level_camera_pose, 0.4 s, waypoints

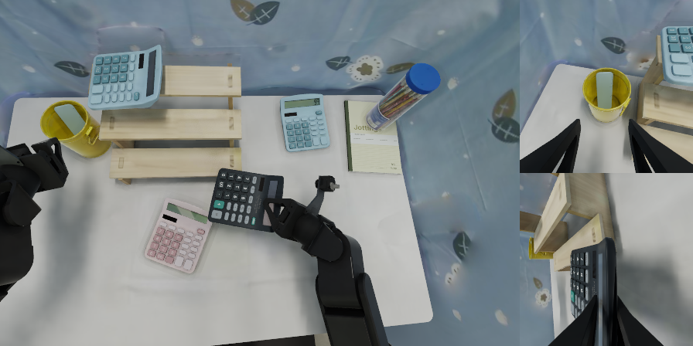R 68 550 89, -59 60 54, 65 75 -11, 17. L -351 469 172, -20 57 79, 97 -1 25, 49. Camera 663, 8 96 27, 100 -8 0
R517637272441560554565575489017 L412617293480557579597499525049

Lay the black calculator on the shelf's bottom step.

R498637286438560549566574493000 L412617293480557579597499525050
